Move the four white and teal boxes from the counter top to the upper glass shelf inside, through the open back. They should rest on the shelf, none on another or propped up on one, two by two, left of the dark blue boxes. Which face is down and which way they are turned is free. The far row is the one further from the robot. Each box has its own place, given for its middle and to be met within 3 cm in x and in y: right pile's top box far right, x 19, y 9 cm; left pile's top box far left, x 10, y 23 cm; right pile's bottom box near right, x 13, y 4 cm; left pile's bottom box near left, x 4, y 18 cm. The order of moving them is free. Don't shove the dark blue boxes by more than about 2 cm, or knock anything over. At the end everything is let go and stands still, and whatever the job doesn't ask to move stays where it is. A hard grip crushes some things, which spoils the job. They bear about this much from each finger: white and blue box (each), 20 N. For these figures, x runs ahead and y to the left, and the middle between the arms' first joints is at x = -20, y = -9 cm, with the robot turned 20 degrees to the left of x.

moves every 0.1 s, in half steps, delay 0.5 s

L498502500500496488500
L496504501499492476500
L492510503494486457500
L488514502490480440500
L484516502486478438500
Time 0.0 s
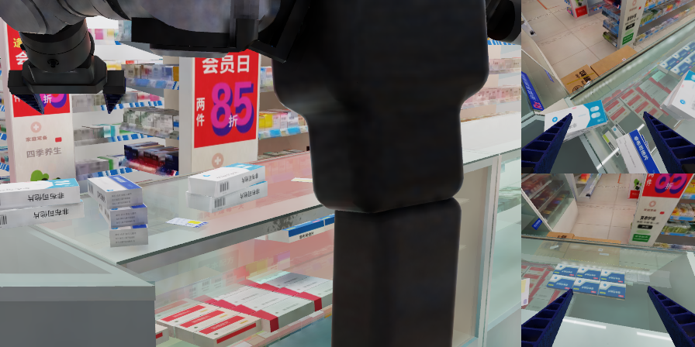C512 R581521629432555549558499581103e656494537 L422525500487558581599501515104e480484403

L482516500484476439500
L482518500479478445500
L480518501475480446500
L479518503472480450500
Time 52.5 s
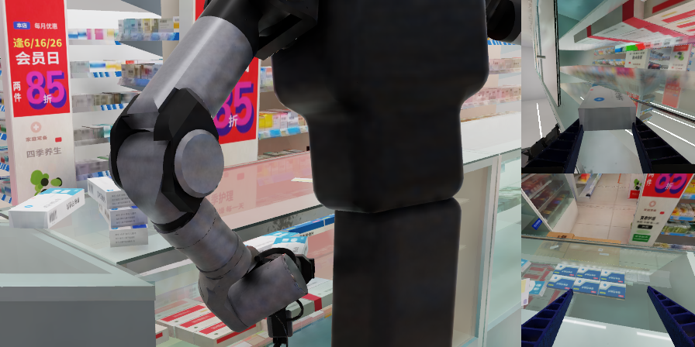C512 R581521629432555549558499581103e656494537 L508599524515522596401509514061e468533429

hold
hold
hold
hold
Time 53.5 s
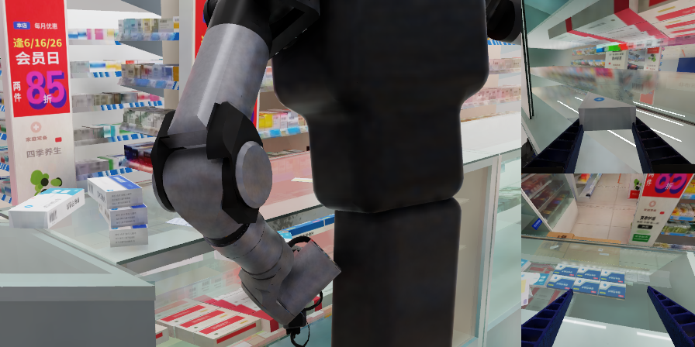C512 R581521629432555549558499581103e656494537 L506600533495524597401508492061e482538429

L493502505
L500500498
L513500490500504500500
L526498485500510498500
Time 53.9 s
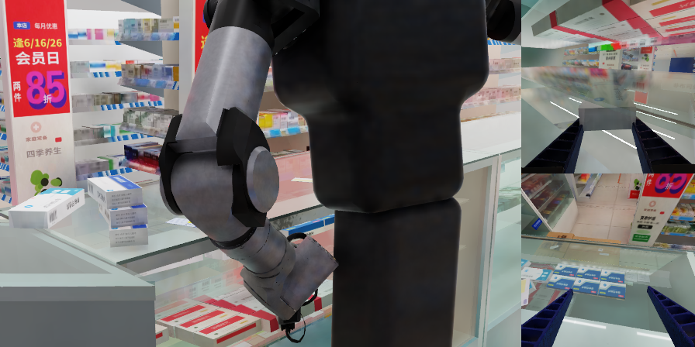C512 R581521629432555549558499581103e656494537 L502600538488524596401508486061e484539430

L539500493498520498500
L548498506498528498500
L546496518500526498500
L544500522498522500500
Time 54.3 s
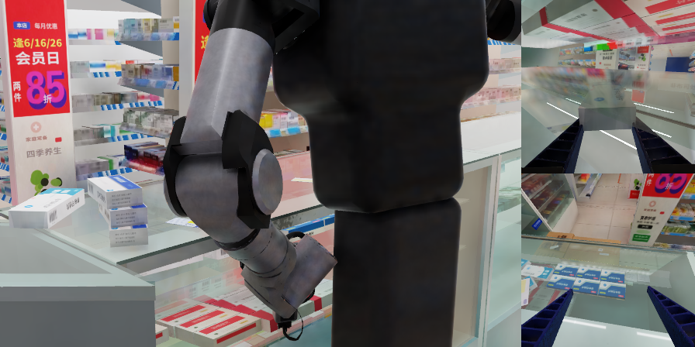C512 R581521629432555549558499581103e656494537 L501600539487524596401507485061e485540431

L532500520498516500500
L518500514500510500500
L509502505500504500529
L506504501500502500529
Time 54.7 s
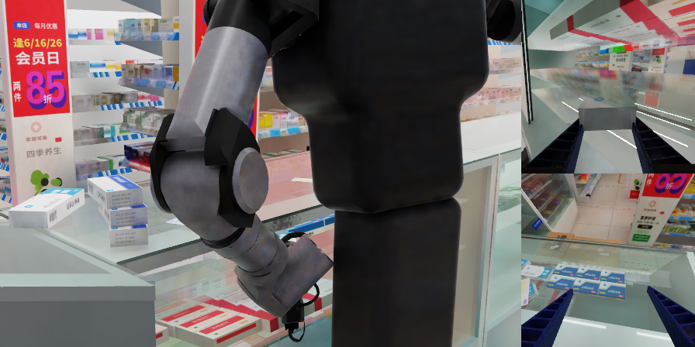C512 R581521629432555549558499581103e656494537 L508600539501526597400508499061e481539432

L499502496501500504519
L491498495501498508500
L476498495500490512500
L464496497502484512500
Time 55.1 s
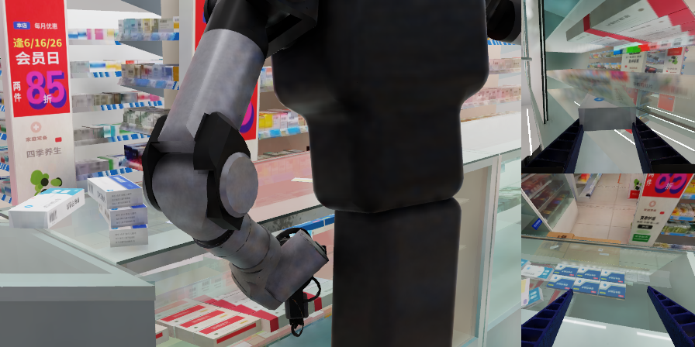C512 R581521629432555549558499581103e656494537 L514600543510526596401509508066e478540434

L453500504501480506500
L445506507500476502500
L442506513500476502495
L446510513500476500495
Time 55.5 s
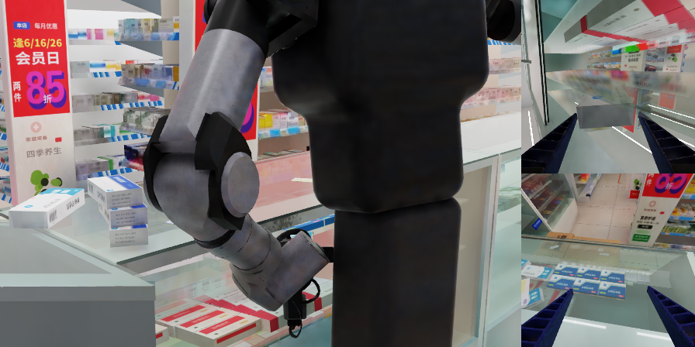C512 R581521629432555549558499581103e656494537 L513600542508526596400504507089e479540434

L448510515500478500488
L452510516500480500489
L462508513500486500489
L475506509500490502494
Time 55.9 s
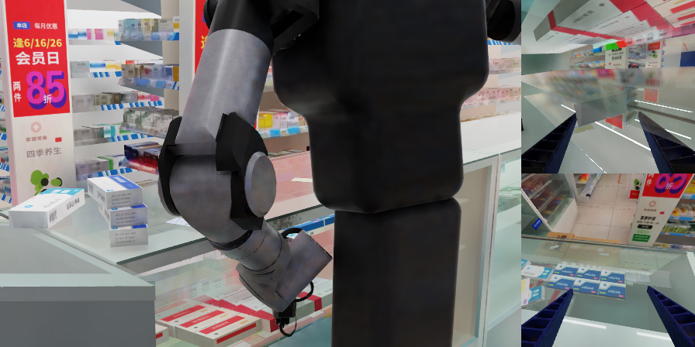C512 R581521629432555549558499581103e656494537 L503600543492525597400500492088e484541433

L487504504
hold
hold
hold
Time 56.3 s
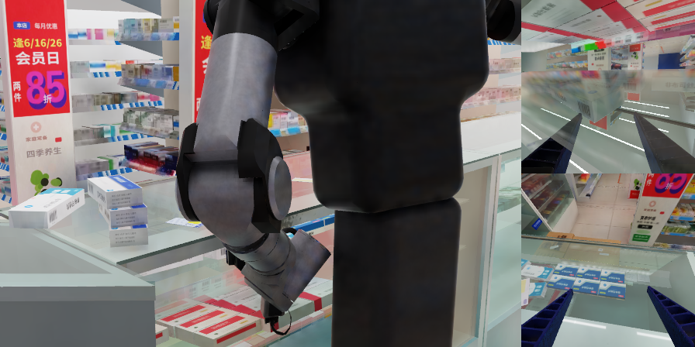C512 R581521629432555549558499581103e656494537 L493601547478525594403501477074e489543434

hold
hold
hold
L504498484
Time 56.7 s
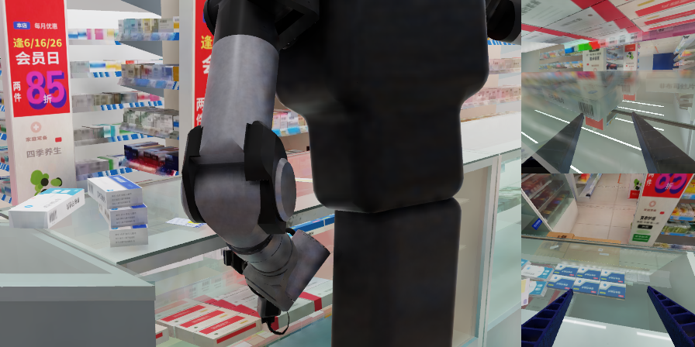C512 R581521629432555549558499581103e656494537 L491602548475525594403500474070e490543435

L508496469
L517494430494500497500
L521490400492500497500
L522488376488500496500
L521486368485498494500
L516482363481498493494
L512476364479500493494
L503464367475502491500
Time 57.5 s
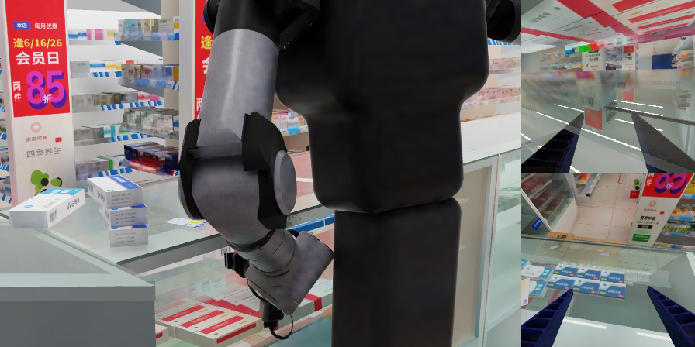C512 R581521629432555549558499581103e656494537 L492601538474526593404499473070e490539429

L497454370473502490500
L485436383475506493500
L476424394477508493500
L461410410477510493500
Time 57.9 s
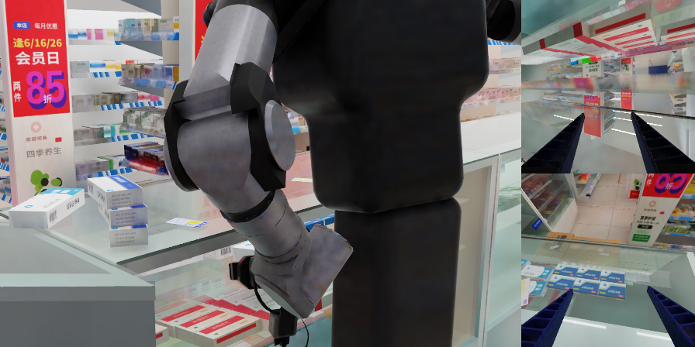C512 R581521629432555549558499581103e656494537 L495599514474536590404499472068e488526416

L454404421477510493500
L439398442481512493506
L432398453483514494506
L419404471486516496507
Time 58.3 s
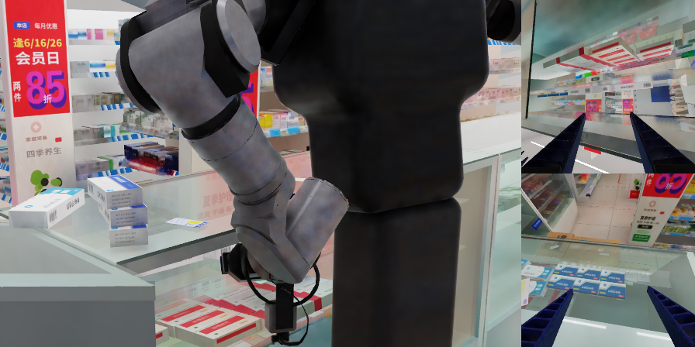C512 R581521629432555549558499581103e656494537 L493588485479555581403499476065e476498406

L412412482486516496500
L402424497488516496505
L394434506488516498500
L380448523492516503500
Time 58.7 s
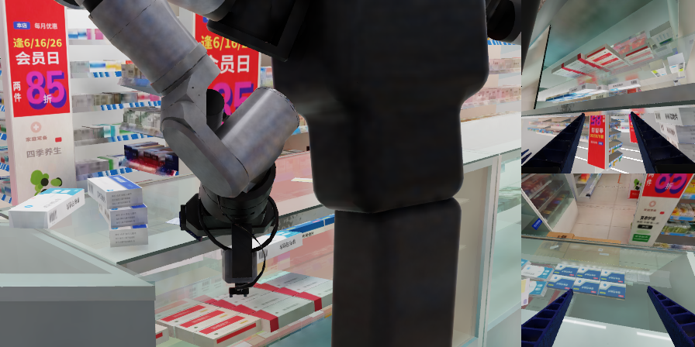C512 R581521629432555549558499581103e656494537 L480568470488567573401499484069e451472419

L373456534494514503500
L373474548496514503500
L376490552497512504500
L381506561498512502506e518474518
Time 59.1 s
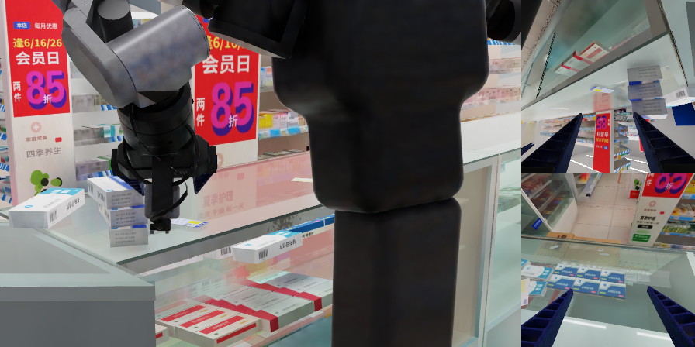C512 R581521629432555549558499581103e656494537 L461551467497573568400502494075e431462455

L381518565498510502506e513480496
L383526574499510504508
L390536570499508504505
L421532552498506502505
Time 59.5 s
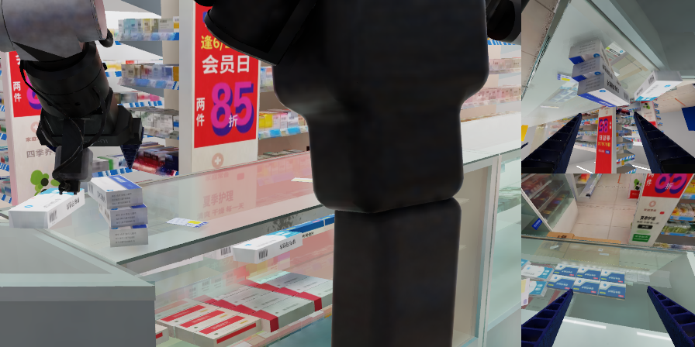C512 R581521629432555549558499581103e656494537 L435544475502576565400501502076e434448473

L447524535e489516474
L476514515e497504475
L491502507
L500500500
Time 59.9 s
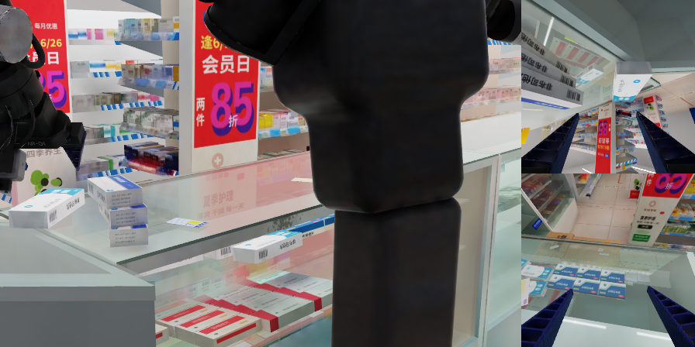C512 R581521629432555549558499581103e656494537 L414547487505577564400501507083e436447475

hold
hold
L502514500
L500526500
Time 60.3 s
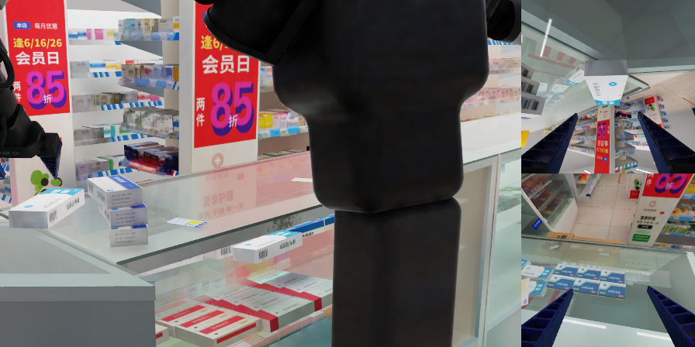C512 R581521629432555549558499581103e656494537 L402552495506578563400500510088e433450471

L502548498500500500496
L502564500
L502562500
L500554500
L500538498500500500494
L500524498500500500494
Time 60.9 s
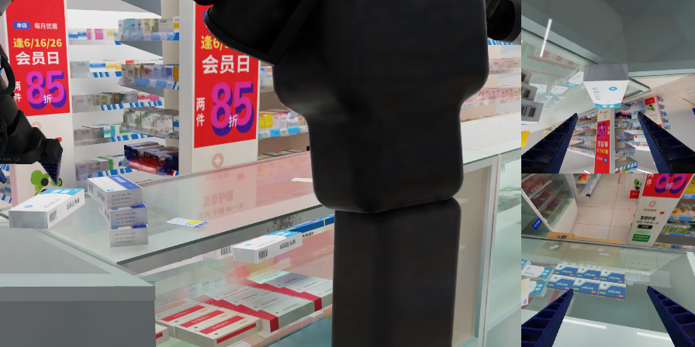C512 R581521629432555549558499581103e656494537 L402556495506578563400500510087e432452469

L500512500500500500488
L500506498500500500488
L500502498500500500488
L500502498498500500488
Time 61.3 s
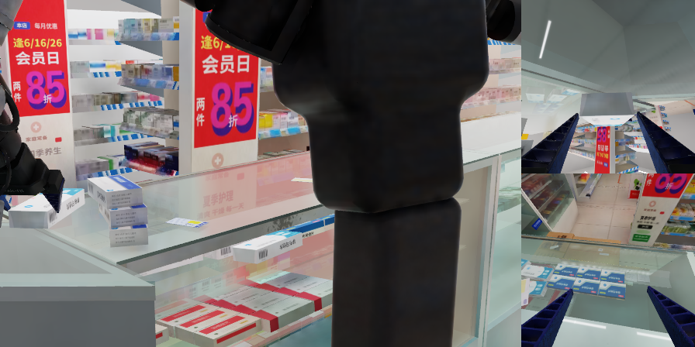C512 R581521629432555549558499581103e656494537 L402568495506577563400500510083e429459464

L500500498498500500488
L500500498500500500489
L500502498500500500491
L500500498500500500492
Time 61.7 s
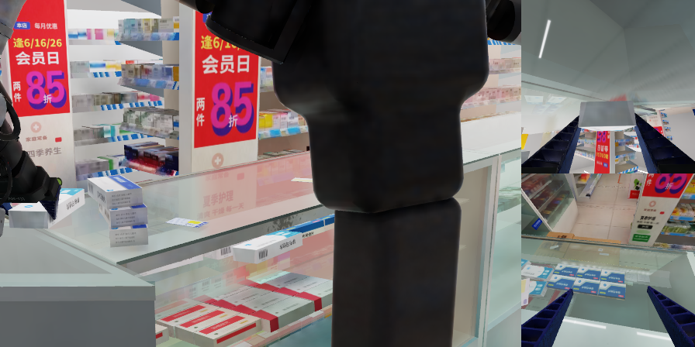C512 R581521629432555549558499581103e656494537 L402570495506577563400500509068e429461462

L500500500500500500494
L500500500500500500494
L500500500500500500504
hold
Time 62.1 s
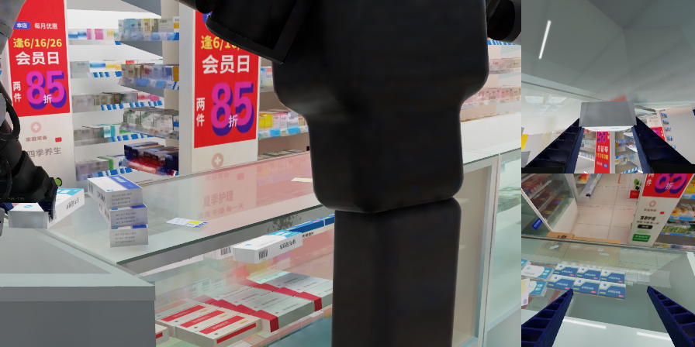C512 R581521629432555549558499581103e656494537 L402570495506577563400500509061e429461462

L502482498
L504462497
L518424486502502500500
L532396474502504500500
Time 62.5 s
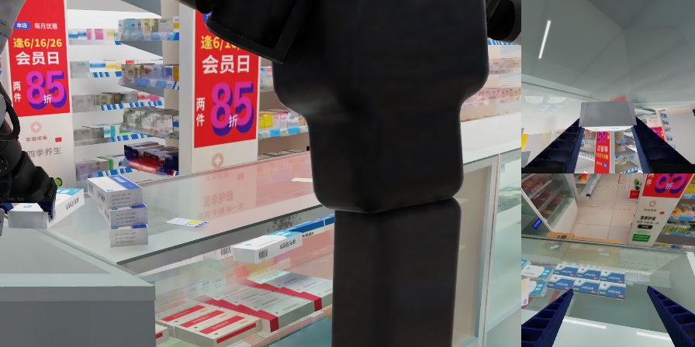C512 R581521629432555549558499581103e656494537 L402570495506577563400500509061e429461462

L558398457500506500500
L582412446500508500500
L608440442500508498500
L620462445500510498500e532456488
L630482448500508498500e526466471
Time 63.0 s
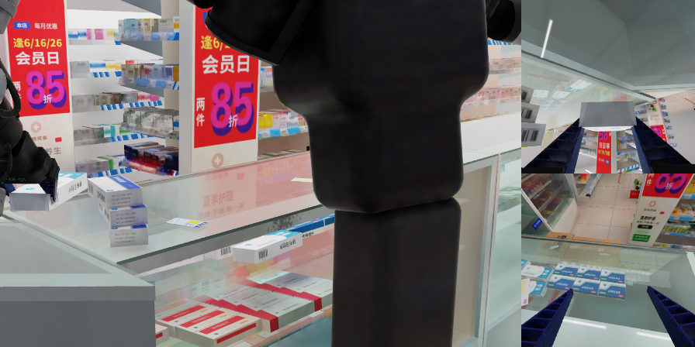C512 R581521629432555549558499581103e656494537 L405559493507577563401500511061e432454466

L629494452502508500500
L634510449502508498500
L628518448502506498500
L624532446501502496500
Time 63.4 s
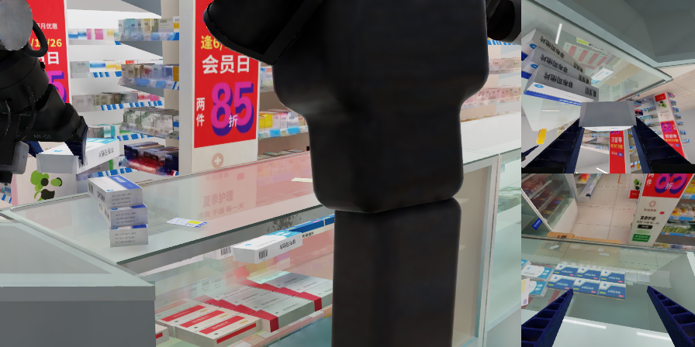C512 R581521629432555549558499581103e656494537 L424543482512577562402500519061e438443472

L620542443499502496500
L614558442
L608568444498498500500
L598582446496492499500
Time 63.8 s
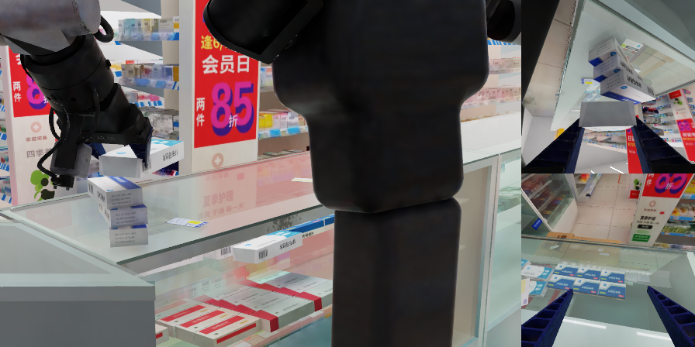C512 R581521629432555549558499581103e656494537 L450543471517577562404499528061e440441465

L592592447494488499500
L573608465494476499500
L561616482494464499500
L528610520496450499500
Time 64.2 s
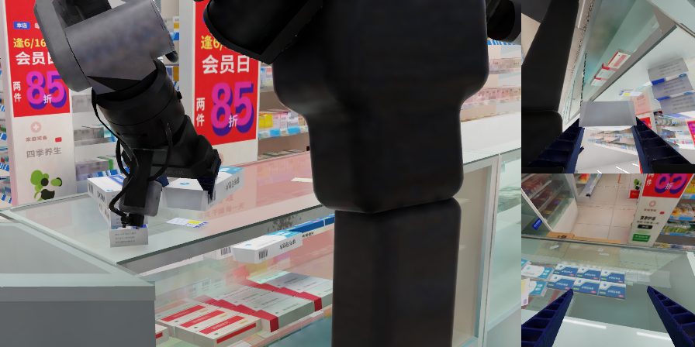C512 R581521629432555549558499581103e656494537 L472552461519577561405500531061e436450451

L498600548494438499500
L464574578496432499500
L447552596498428500500e550558470
L434538604500434500500e543552479
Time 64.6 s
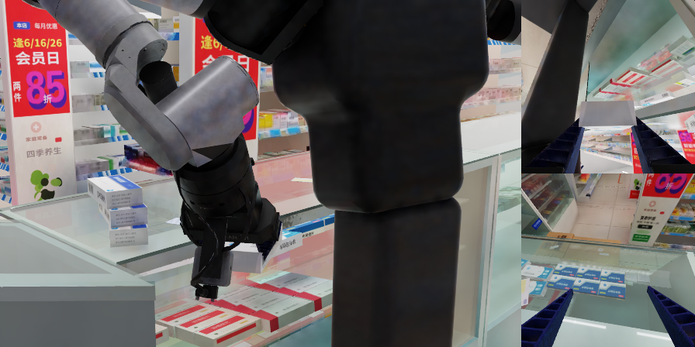C512 R581521629432555549558499581103e656494537 L492574451511580560402500518061e441474427

L430530602500438498500
L436522590502456498500
L447518580504470499500
L461514551502482500500
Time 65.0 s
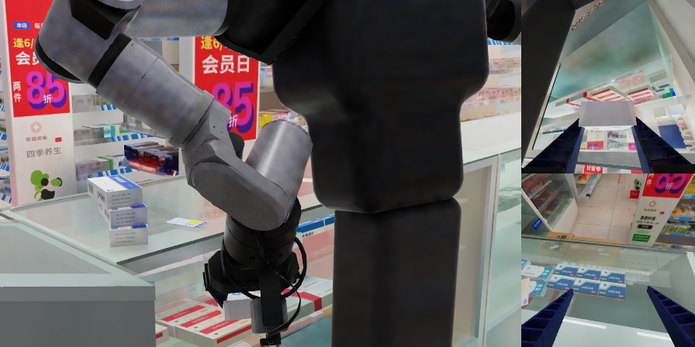C512 R581521629432555549558499581103e656494537 L489594461485583554404500473061e452493416

L475506537502490502500e512522502
L488504515e513508496
L497500504
hold
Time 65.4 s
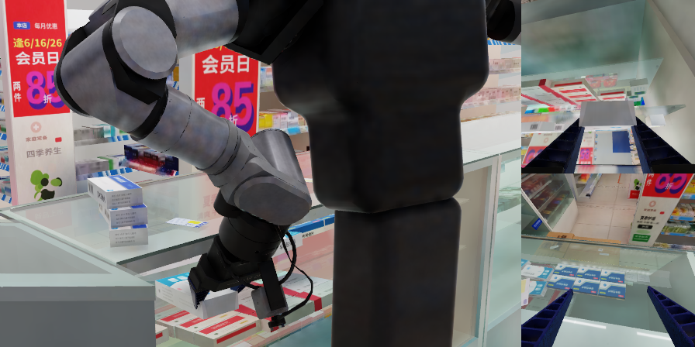C512 R581521629432555549558499581103e656494537 L477601478467584543421501439061e458504415

hold
hold
hold
L498502502500498500515
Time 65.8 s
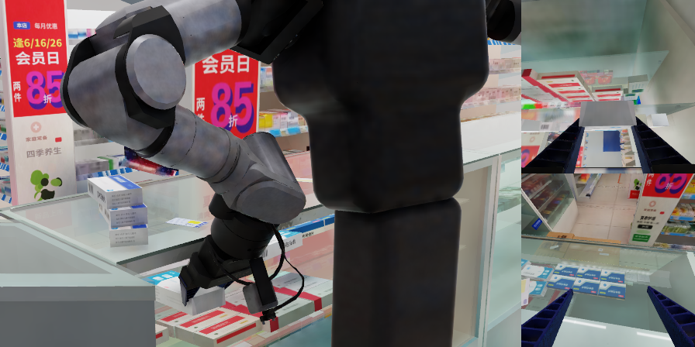C512 R581521629432555549558499581103e656494537 L472602485464583542425500434061e459509416

L498502502500498498515
L498500502506500503510
L498496502511500509500
L501500496520500519500
L501500496529498526500
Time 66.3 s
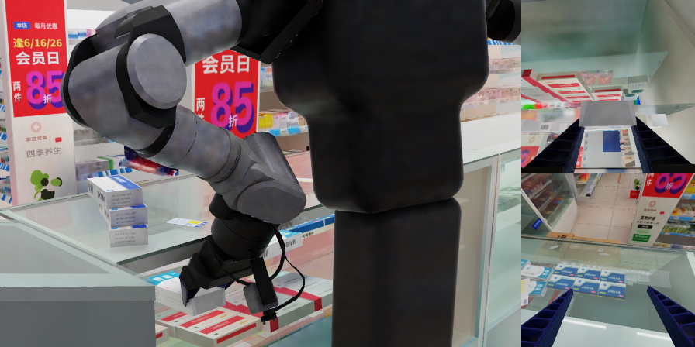C512 R581521629432555549558499581103e656494537 L472602484464583542425500434061e460509416

L502504488534500533500
L501502490539500539500
L501506490534500537500e591552502
L501504494530500532500e586548509
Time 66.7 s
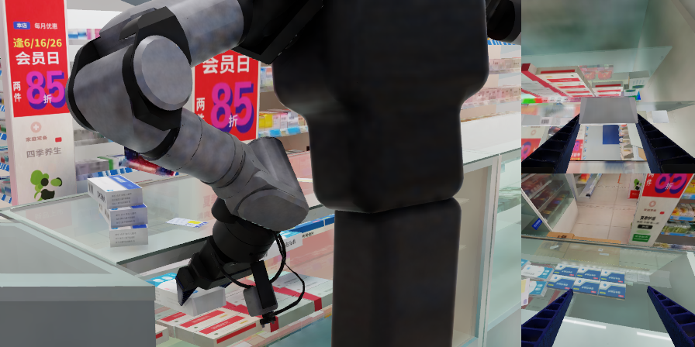C512 R581521629432555549558499581103e656494537 L471601486459578548425502434075e463510415

L493506489519498525494
L495506493512500516494
L496502499507500507488
L498502500502500502488e517498496
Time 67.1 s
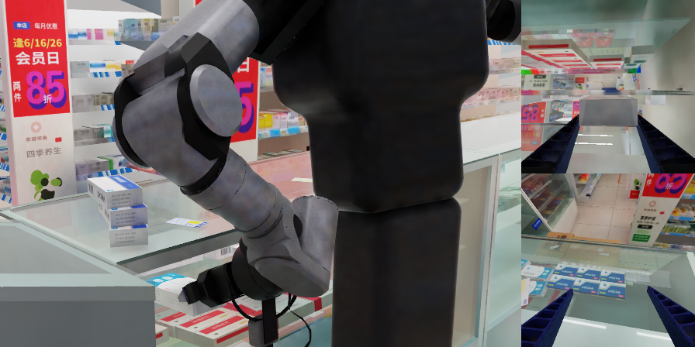C512 R581521629432555549558499581103e656494537 L472599486443549566425503433075e476519414

L500500500500500500488e515494494
L499502496498500500489
L498500500500500500491
L498500500500500500492
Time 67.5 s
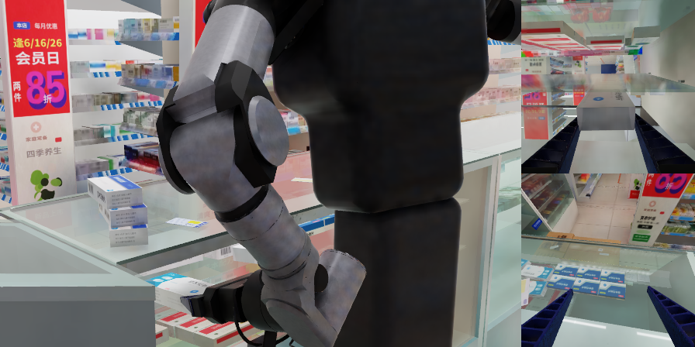C512 R581521629432555549558499581103e656494537 L471600485437532571426501433070e487526416

L500500500500500500494
L500500500500500500504
L509498507500506500500
L519496513500514498500
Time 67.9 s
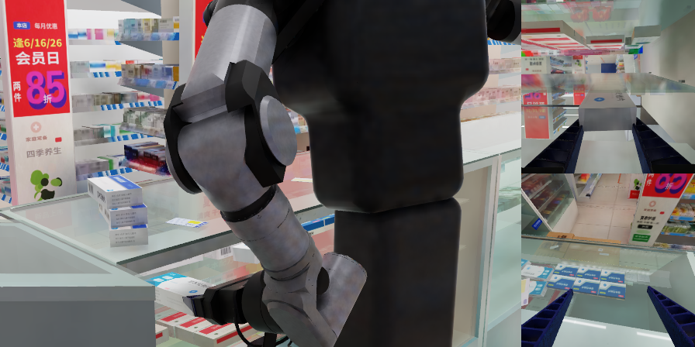C512 R581521629432555549558499581103e656494537 L471600485437531571425501433061e489526416

L539494529502530498500
L555490541504540497500e481488493
L565492545505548495500e470486496
L563492541504552497500
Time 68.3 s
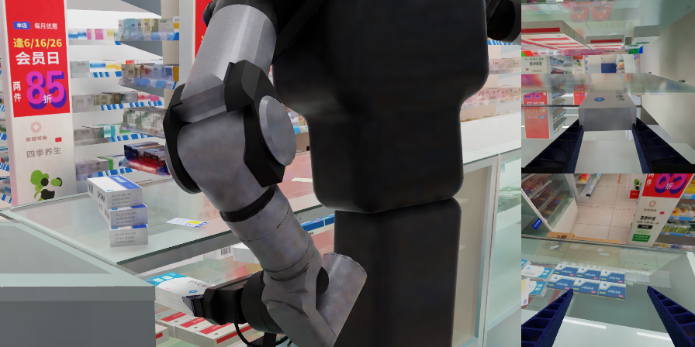C512 R581521629432555549558499581103e656494537 L472600486437531572425501434061e488526416

L563494543506556497500
L563496543505554495500
L562498548504550497500
L559498556506544497500
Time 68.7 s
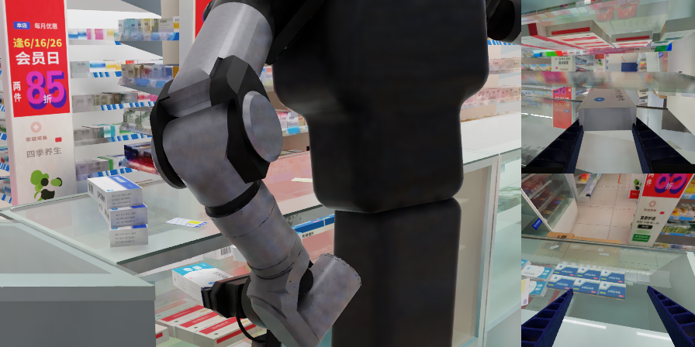C512 R581521629432555549558499581103e656494537 L479598491453530583414503450061e485524415

L556500568509536495500
L551500575508532497500
L541500572506522497500
L530500562506512497500
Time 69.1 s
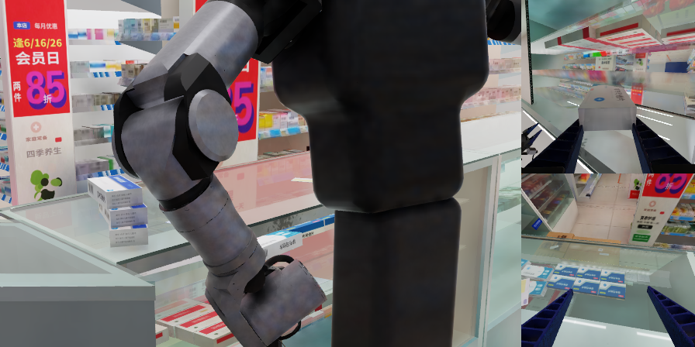C512 R581521629432555549558499581103e656494537 L494598501493528596401508490061e472524419

L520500547502500498500
L507502535500490502500
L495502536500480502500
L493502541500476500500
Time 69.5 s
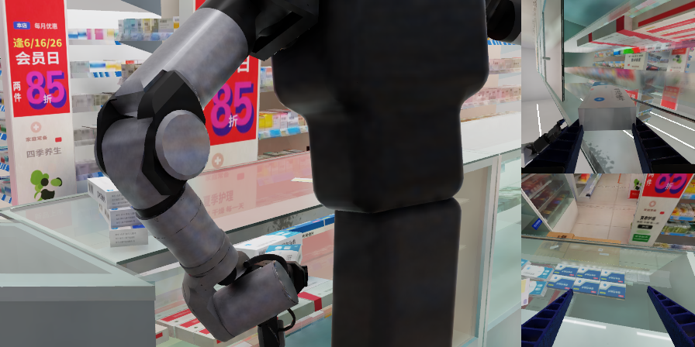C512 R581521629432555549558499581103e656494537 L505598514517524596402510515061e465528426

L490504545498474502500
L488504545498472502500
L492500533498478500500
L493502521498486500500
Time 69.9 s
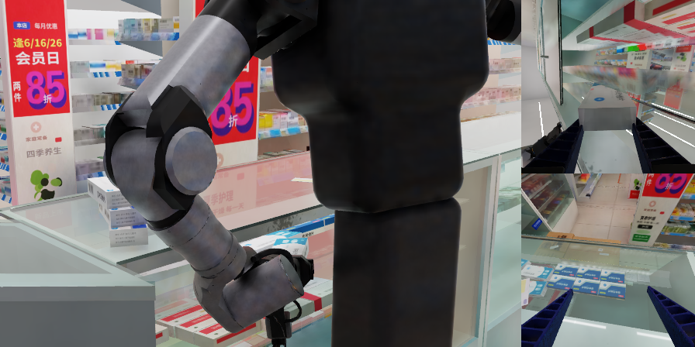C512 R581521629432555549558499581103e656494537 L508599524515522596401509514061e468533430

L497502510500494500500
L499500504
hold
hold
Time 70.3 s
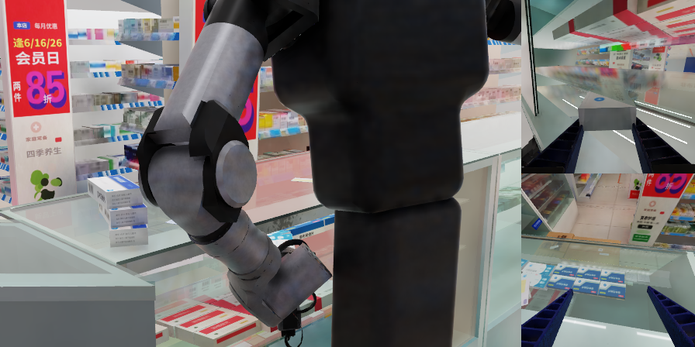C512 R581521629432555549558499581103e656494537 L506600532498524597400508496061e478537429

hold
L503498496
L505498493
L499498474
